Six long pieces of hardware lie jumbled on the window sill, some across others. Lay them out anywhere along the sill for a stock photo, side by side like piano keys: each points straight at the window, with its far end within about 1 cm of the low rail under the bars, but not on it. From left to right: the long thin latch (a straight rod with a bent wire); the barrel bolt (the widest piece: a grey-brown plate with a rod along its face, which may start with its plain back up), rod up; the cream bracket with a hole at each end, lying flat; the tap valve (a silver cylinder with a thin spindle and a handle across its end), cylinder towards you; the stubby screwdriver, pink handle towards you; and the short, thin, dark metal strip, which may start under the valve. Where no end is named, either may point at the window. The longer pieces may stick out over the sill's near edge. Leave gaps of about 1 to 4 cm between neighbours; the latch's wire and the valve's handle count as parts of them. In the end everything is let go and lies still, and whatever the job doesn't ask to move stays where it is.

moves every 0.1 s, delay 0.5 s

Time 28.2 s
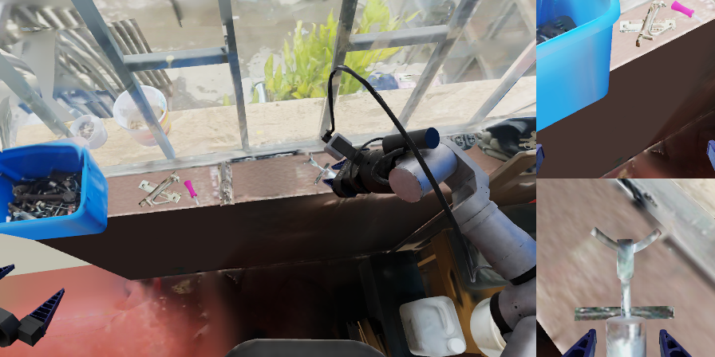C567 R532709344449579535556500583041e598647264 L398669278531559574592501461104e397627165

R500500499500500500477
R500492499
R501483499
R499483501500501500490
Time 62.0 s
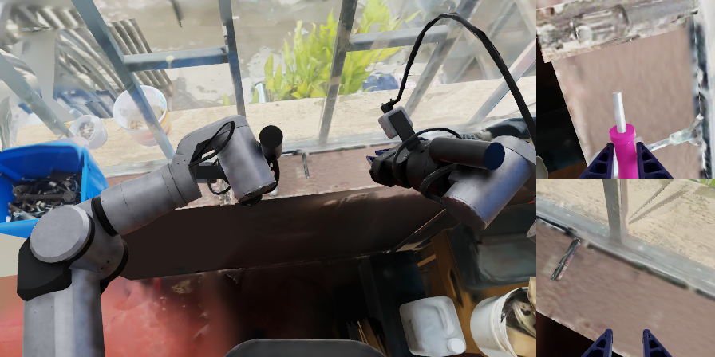C567 R550678341464574557585500553021e614618252 L491701336497596527513473595016e435633283

L513499504502517506500
L512499504502518507500
L511499504502517507500
L511500504502517507500
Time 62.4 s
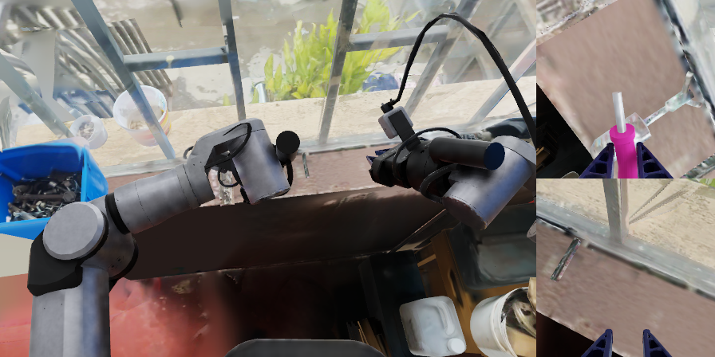C567 R550678341464574557585500553021e614618252 L496701337497595531540472587016e439631284

L511500505503518507500
L511500506503517507500
L510501507502517507500
L509502508502517508500
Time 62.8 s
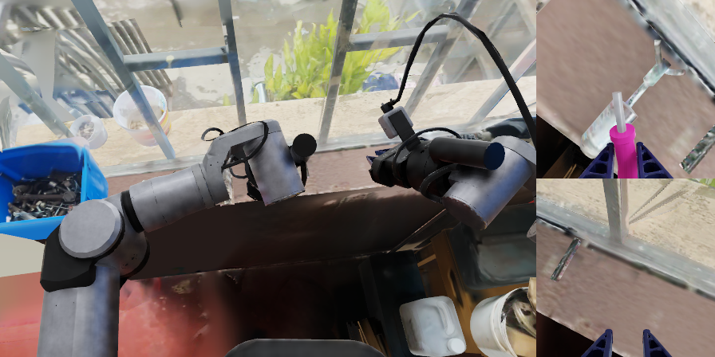C567 R550678341465574557585500553021e614618252 L501700338496594535564476573016e445630284

L508503510502516508500
L508504510502517508500
L506503510502516508500
L506503509502514507500
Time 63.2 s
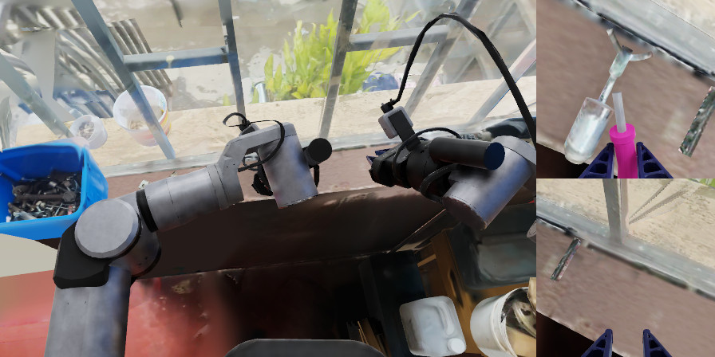C567 R550678341465574557585500553021e614618252 L506701340497592539584481552016e450630284

L505502507502510505500
L503503506501508504500
L504504506501508504500
L503504505501505503500
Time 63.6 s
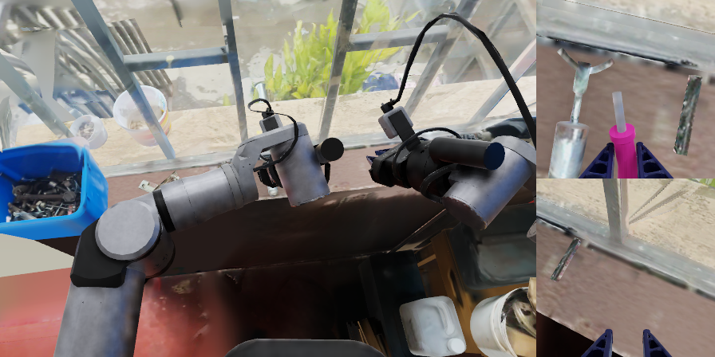C567 R550678341465574557585500553021e614618252 L509703344496591542596491528016e455630284

L502504503500503502500
L500505502
L501506501
L500507501
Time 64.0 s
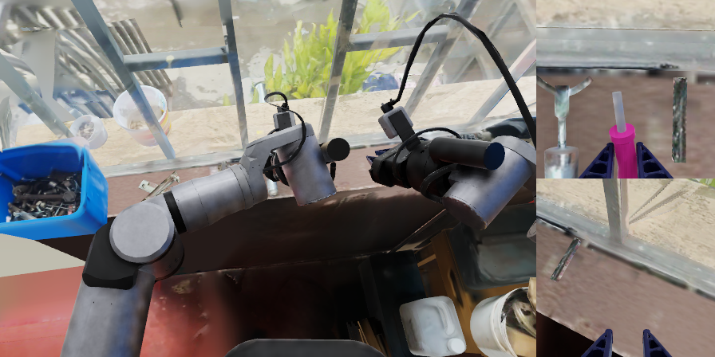C567 R550678341465574557585500553021e614618252 L510704347496590544599498514016e459630283

L500506501
L500505501501501500500
L501504500
L500504500
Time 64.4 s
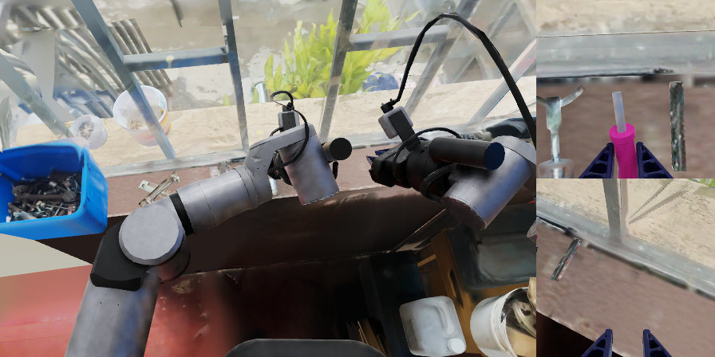C567 R550678341465574557585500553021e614618252 L511706348495589545599499512016e461631283

L499504501
L499504501500501501500
L500504501
L501504501
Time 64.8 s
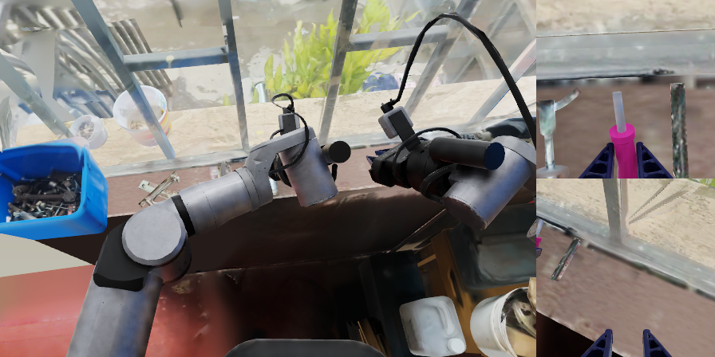C567 R550678341465574557585500553021e614618252 L511708348496589545599499511016e461632282

L501505500
L500505500
L500505499
L500506499
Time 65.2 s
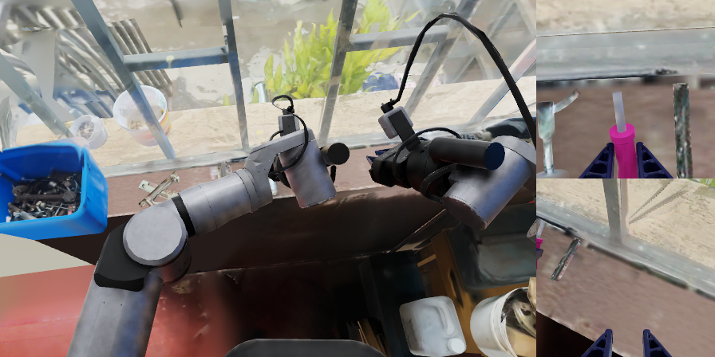C567 R550678341465574557585500553021e614618252 L511709348496589545599499510016e461633282

L500506499
L499505498
L499504498
L499503498e502496500
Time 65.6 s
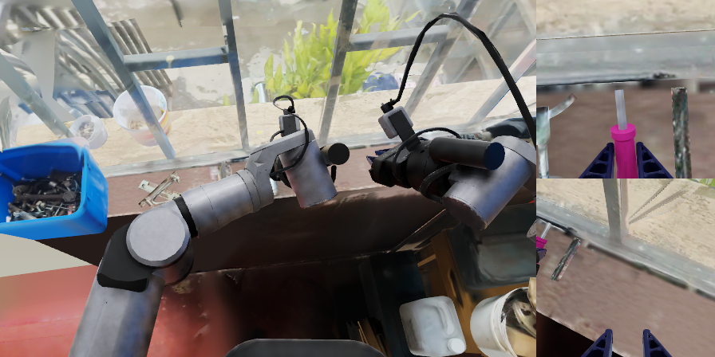C567 R550678341465574557585500553021e614618252 L511710349496589546599499510016e462634282

L499503498e502496500
L499501500
hold
hold
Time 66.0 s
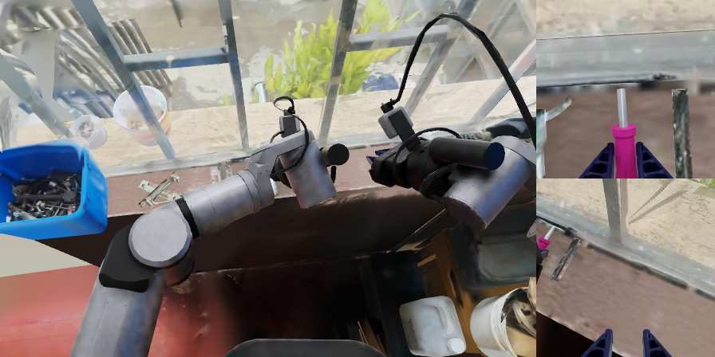C567 R550678341465574557585500553021e614618252 L511711349496589546599499510016e462634282

hold
L500500500500501501520
L500500500500501501520
L501499500500500500512
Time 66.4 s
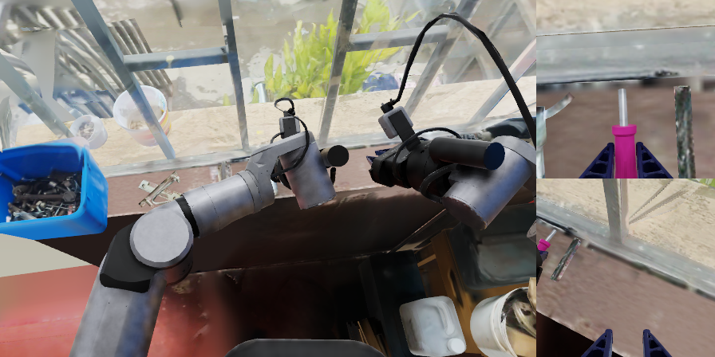C567 R550678341465574557585500553021e614618252 L511712349496589546599500510016e462633282

hold
hold
hold
hold
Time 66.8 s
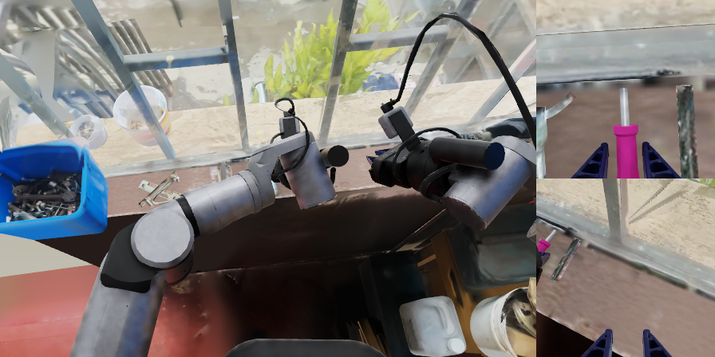C567 R550678341465574557585500553021e614618252 L511712349495589545600500510034e463633282

L501491495
L501481490
L503472479
L505469469
L507469464
L506470462
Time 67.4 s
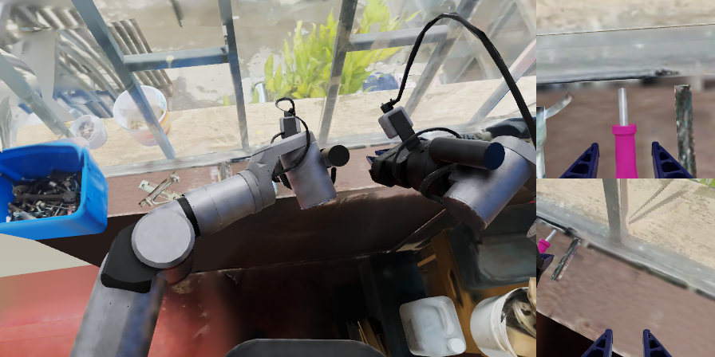C567 R550678341465574557585500553021e614618252 L511711348495589545600500510035e462632282

L506470462
L506470462
L504483478499522510500
L502495494498542521500
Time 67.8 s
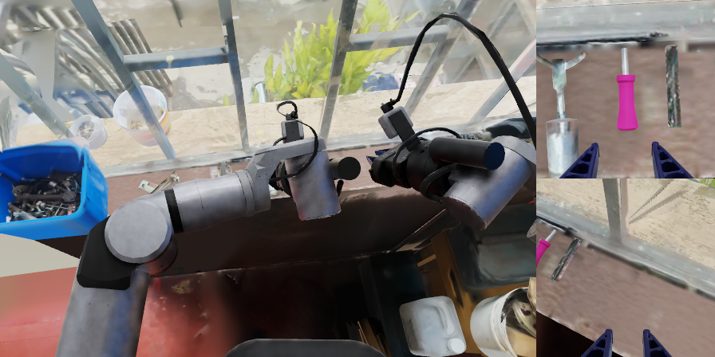C567 R550678341465574557585500553021e614618252 L512699337495589545599500511035e457624283

L500500501498545523500
L501499501498546523500
L500500501499525513500
L500500500500505502500
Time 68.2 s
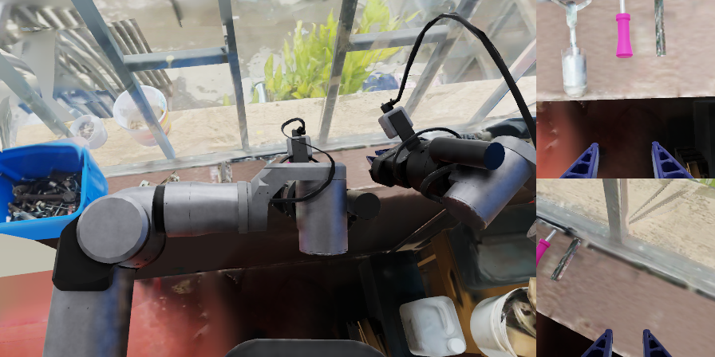C567 R550678341465574557585500553021e614618252 L514688323496589545600507495035e455617283

hold
hold
hold
hold
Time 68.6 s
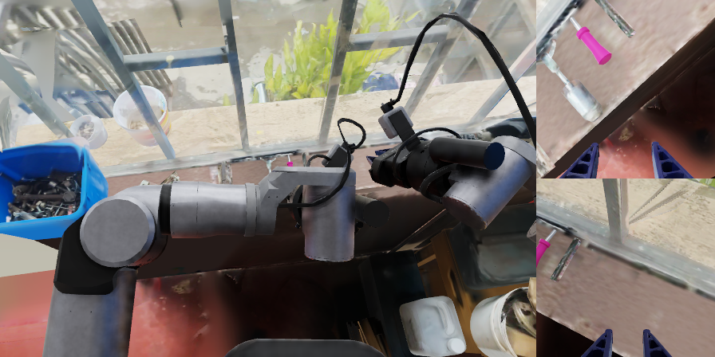C567 R550678341465574557585500553021e614618252 L514688323495589545575533443035e456615283

L499501501e499501500
L496502502498500499500e494503502
L491504504495501498500e486506503
L485506506492502497500e479510504
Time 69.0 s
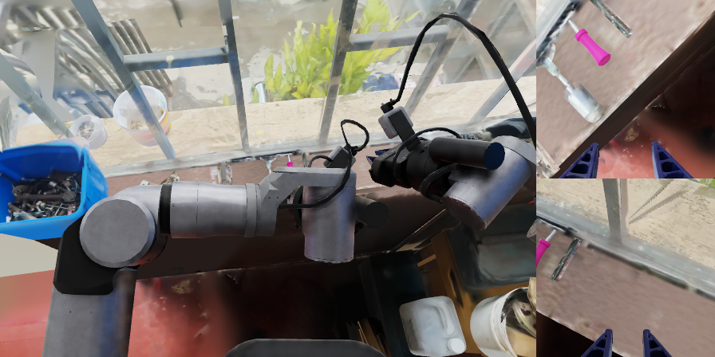C567 R550678341465574557585500553021e614618252 L514688323496589545575533442035e455615283

L479507508491502496500e473512504
L475508509491502495500e468514502
L470509511491503494500e463517500
L464510512491503493500e459518498
L458511513491502492500e457518494
L453511513493502492500e456518491
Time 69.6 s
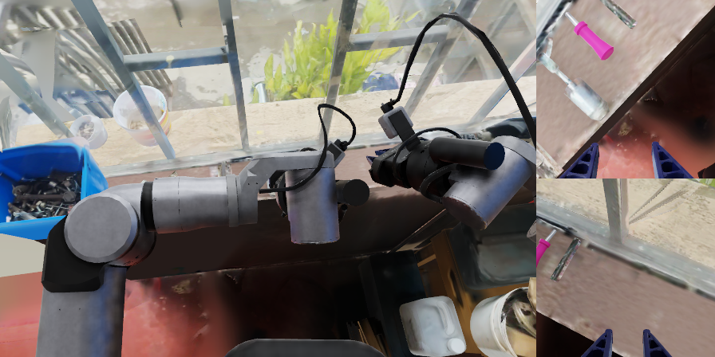C567 R550678341464574557585500553021e614618252 L508690325501593536574524437035e447618284

L448511513495502492500e455517487
L444510511497503493500e456515483
L441509510498502494500e459513481
L441508507499502495500e462510479
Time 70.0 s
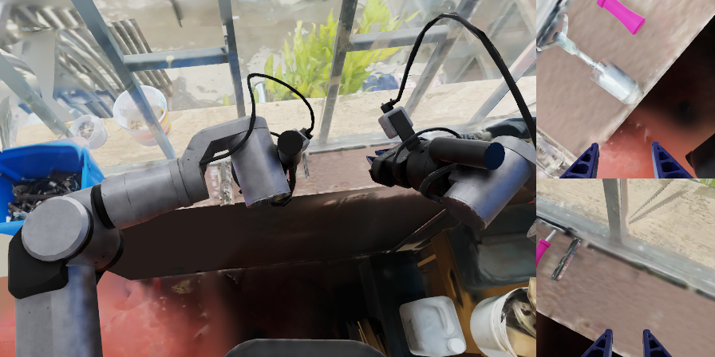C567 R550678341464574557585500553021e614618252 L493694330512597523571508430035e432625282

L441507505501501496500e465508478
L443506503502501498500e469506477
L448504501502502499500e474503479
L455502500502501499500e478501481
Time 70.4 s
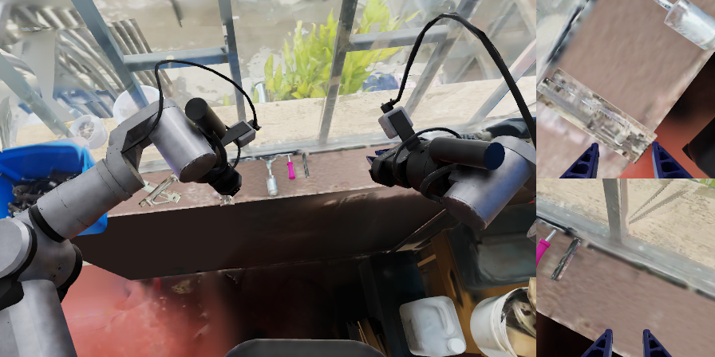C567 R550678341464574557585500553021e614618252 L470698335522596518567498426035e414631276

L462501499502500500500e483500484
L472501499502501500500e488500488
L484500499e493500493
L494500500e497500497
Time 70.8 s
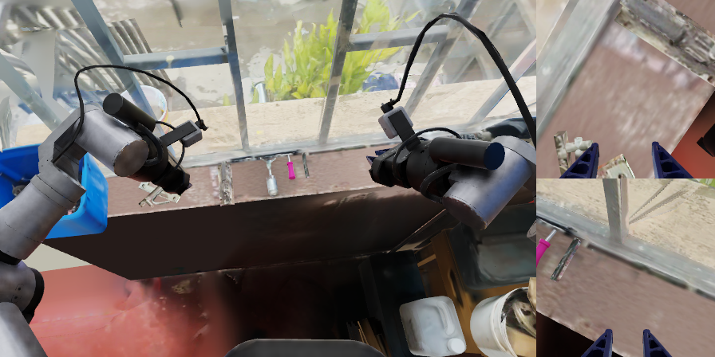C567 R550678341464574557585500553021e614618252 L447700336526595519564498423035e401633268

hold
hold
hold
hold
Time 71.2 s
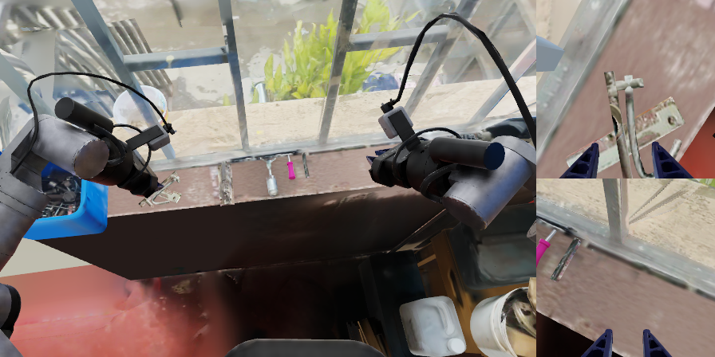C567 R550678341464574557585500553021e614618252 L434701336526594521563500422035e395633262

L502504501
L503507501
L503509501
L501509501
L501508500
L501507500
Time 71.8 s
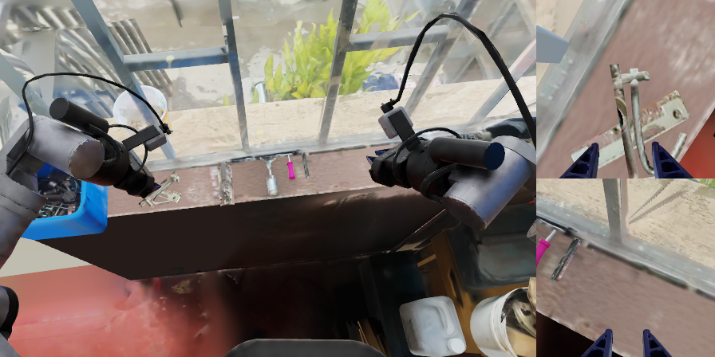C567 R550678341464574557585500553021e614618252 L435701336527594522563500422035e395634262

L502507501
L501506501
L501506500
L501505500
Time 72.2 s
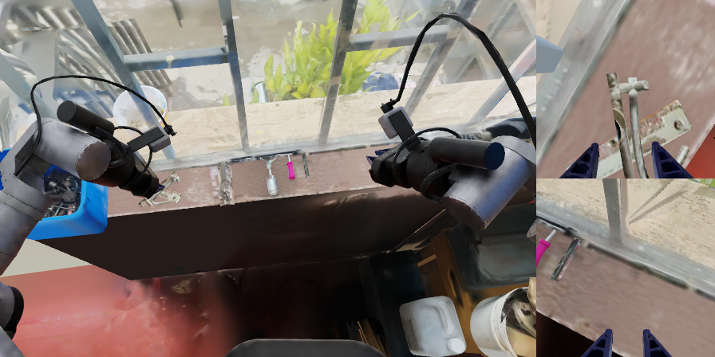C567 R550678341464574557585500553021e614618252 L436704337527594522563500422035e396635263

L501505500
L500505500
L500504500
L500504500
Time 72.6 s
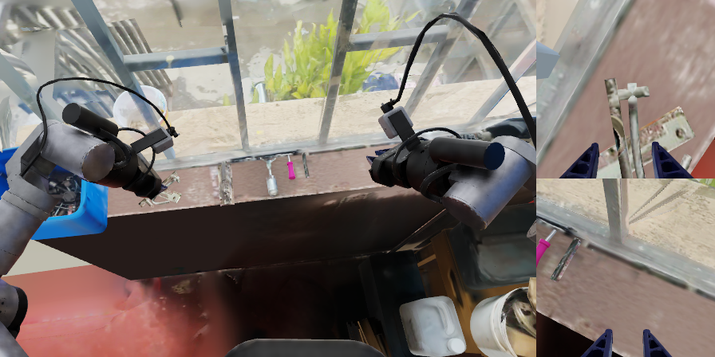C567 R550678341464574557585500553021e614618252 L436706337527594522563500422035e397636263

L500504500
L500504500
L500505500
L500505501
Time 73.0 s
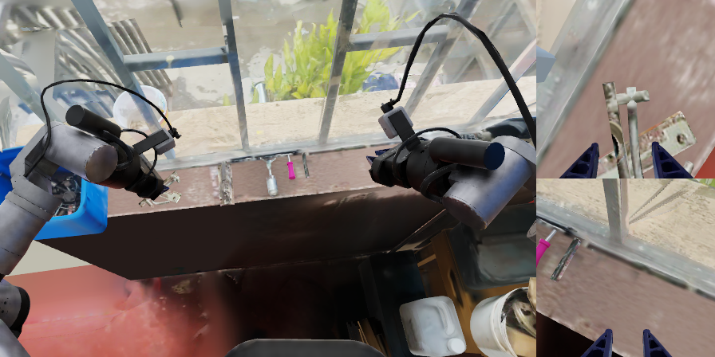C567 R550678341464574557585500553021e614618252 L437707338527594521563500422035e397637263

L500504500
L501504500
L501504500
L500503500
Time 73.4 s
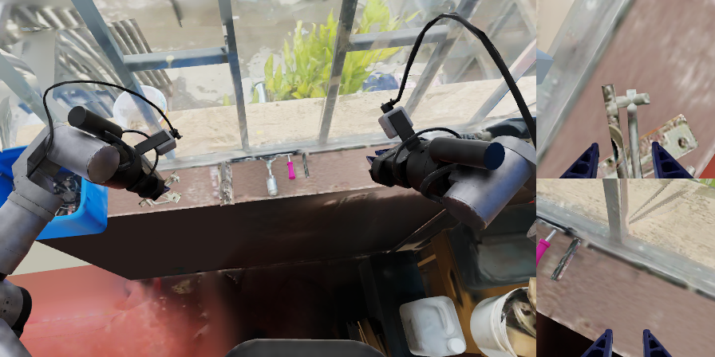C567 R550678341464574557585500553021e614618252 L437708338527594522563500422035e397637264

L499502500
hold
hold
L499501500500500500465
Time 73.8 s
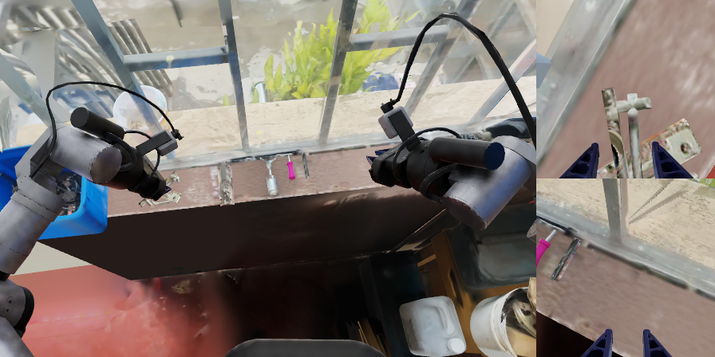C567 R550678341464574557585500553021e614618252 L438710338527594522563500422035e398638264

L500501500500500500465
L500501500500500500479
L500500500500500500483
L500500500500500500483
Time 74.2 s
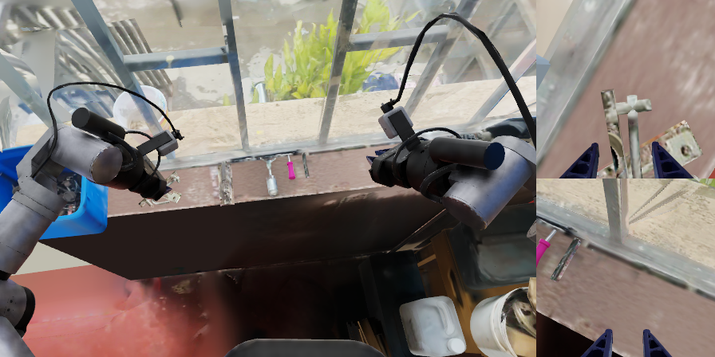C567 R550678341464574557585500553021e614618252 L438710338527594522563500422035e398638264

L500500500500500500483
L500491499500499500490
L501481498
L502482500500497501490
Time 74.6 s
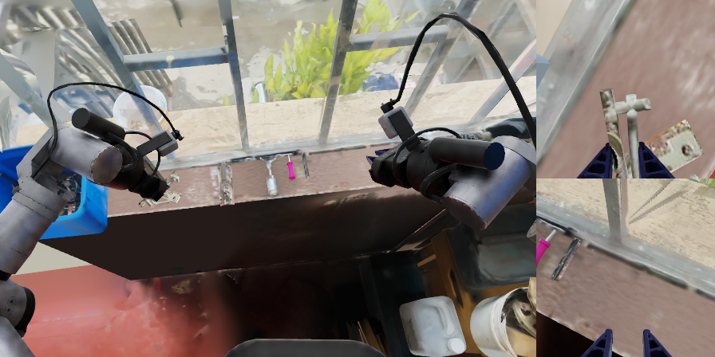C567 R550678341464574557585500553021e614618252 L437710338527594522563500422018e398638264

L503489501500495501490
L502496500
L500498500
hold
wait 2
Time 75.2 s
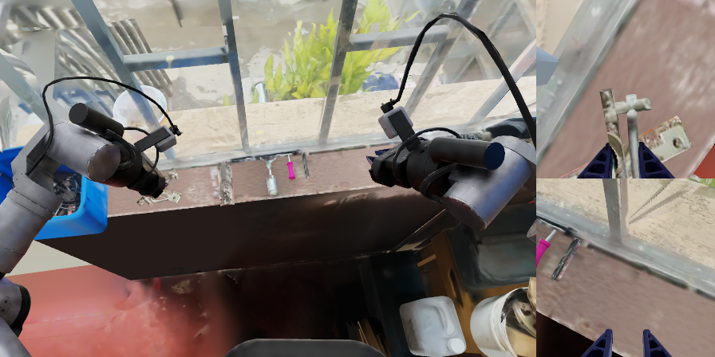C567 R550678341464574557585500553021e614618252 L438705338525594522567500426018e397636264

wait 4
L502500500500496500490
L505500501499492500490
L508501501499488501490
L511501501500485501490
L512501501500485501490
L512501501500484500490
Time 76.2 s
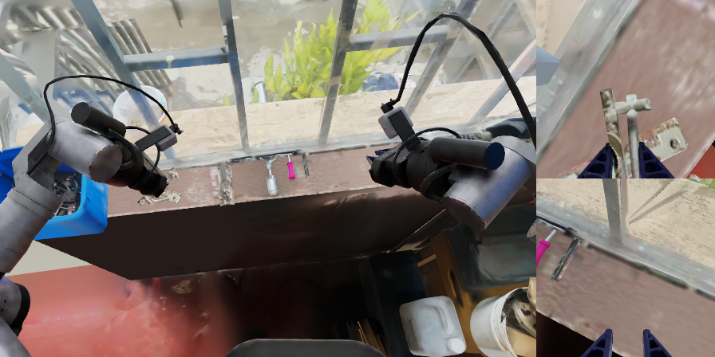C567 R550678341464574557585500553021e614618252 L438705338524594523569500428018e398636264

L512501501500484500490
L511502501500485500490
L512501501501485500490
L511501501501484500490
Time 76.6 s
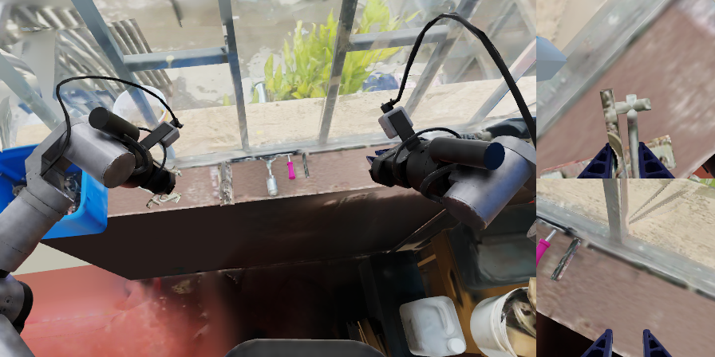C567 R550678341464574557585500553021e614618252 L441705339517595527584500445018e399636266

L508501500501492500490
L507501500501493500490
L507501501501488500490
L509501501501491500490
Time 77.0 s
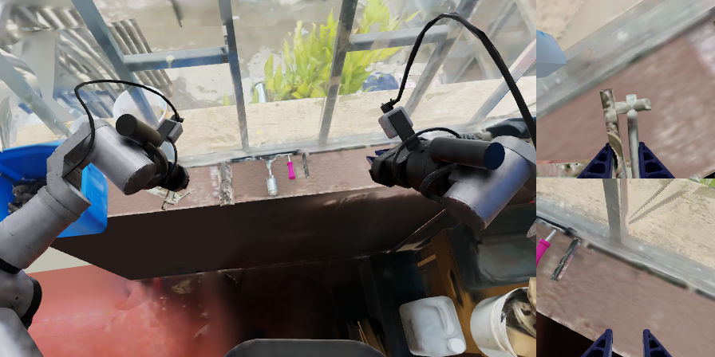C567 R550678341464574557585500553021e614618252 L445705339510595531595501469018e401636268

L507501501501492499490
L506502500501491499490
L505501500501495500490
L504502500501498500490
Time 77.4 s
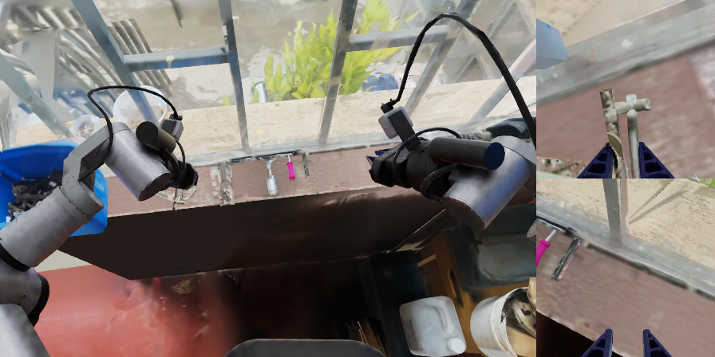C567 R550678341464574557585500553021e614618252 L448706340504594533599501485018e404637269

L503503501501497500490
L503505500
L501505500
L500505500
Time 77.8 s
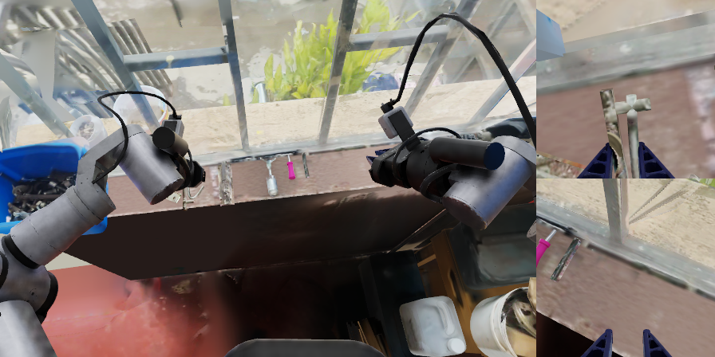C567 R550678341464574557585500553021e614618252 L450706340501594535600500496018e406638270

L501505501500499500490
L501505501
L501505500
L501505500
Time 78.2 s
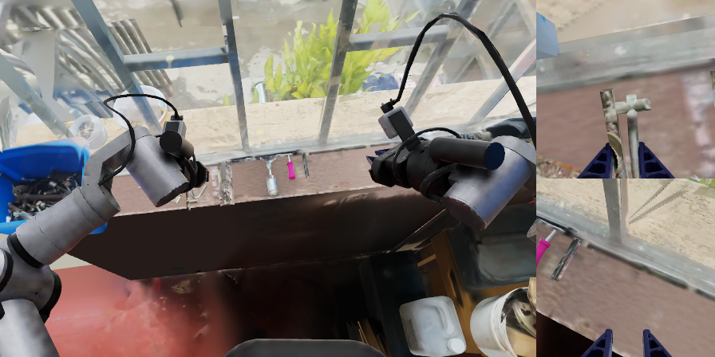C567 R550678341464574557585500553021e614618252 L451707340500593536600501499018e407639271

L502505500
L501505501
L501505501
L501505501
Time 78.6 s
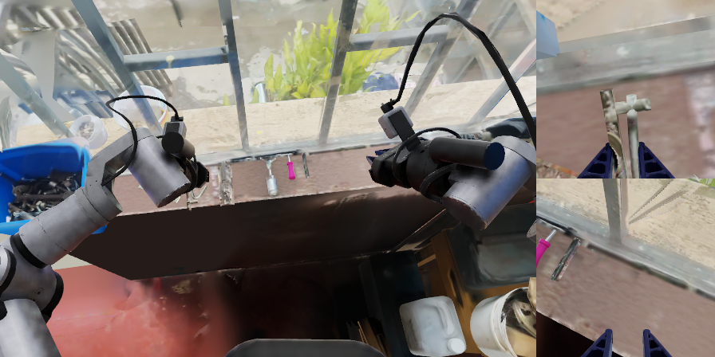C567 R550678341464574557585500553021e614618252 L451708341499593536600501500018e407640271

L501504501500499499490
L501504500
L501504500
L501503500
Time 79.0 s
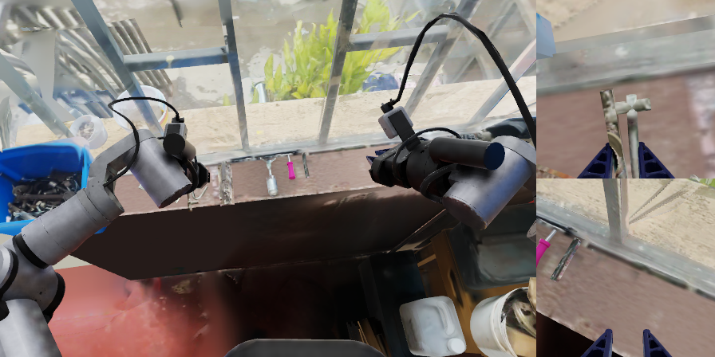C567 R550678341464574557585500553021e614618252 L451710341499593536600501500018e407640271

hold
hold
hold
L501501500500500500525
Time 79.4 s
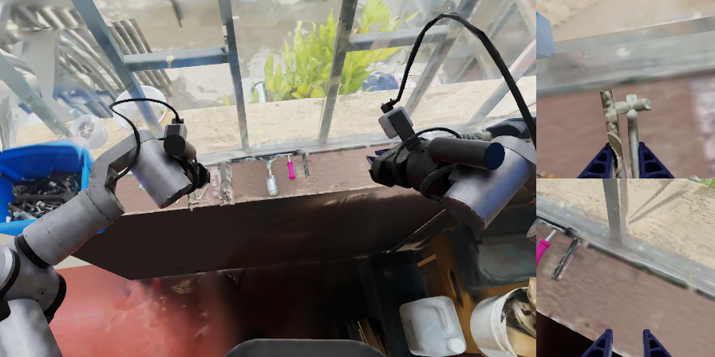C567 R550678341464574557585500553021e614618252 L451711341499593536600500501018e407641271

L501500500500500500525
L500500500500500500520
hold
hold
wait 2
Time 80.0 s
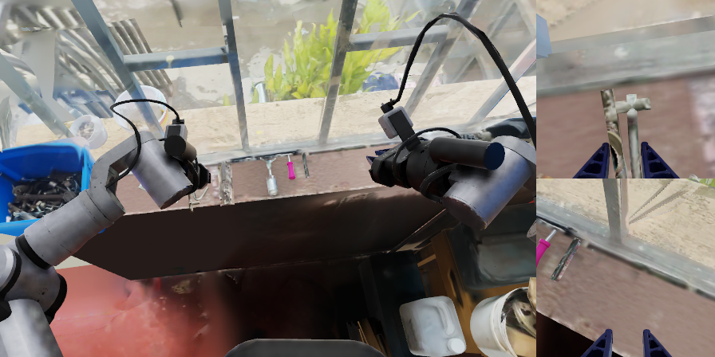C567 R550678341464574557585500553021e614618252 L451711341500593536600500501038e407641271

L500489495
L500478491
L500474486500492501500
L499477481499485502500
L499484484500486503500
L498490490501487503500
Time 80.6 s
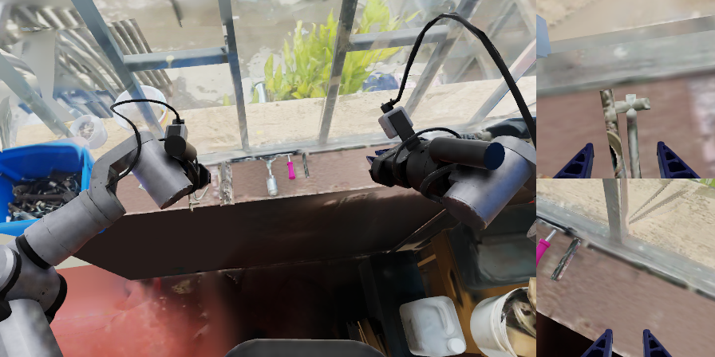C567 R550678341464574557585500553021e614618252 L451710340499593536600500501042e407640271

L499495493500491502500
L498497496500490502500
L495498497501485503500e508490507
L495499498502484504500e509488508
